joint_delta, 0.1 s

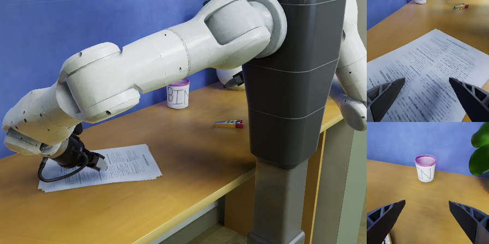R joints -117 -79 123 -134 -2 49 49, 356 -292 115, 78 25 -57, 29 -96 -2, 80. L joints 43 -12 -14 -80 -43 -11 -58, 368 306 24, 16 -72 -68, -97 -24 2, 80. Camera -519 888 572, 63 -67 -38, -73 -68 0

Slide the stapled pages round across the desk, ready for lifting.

L462383447652575417327500
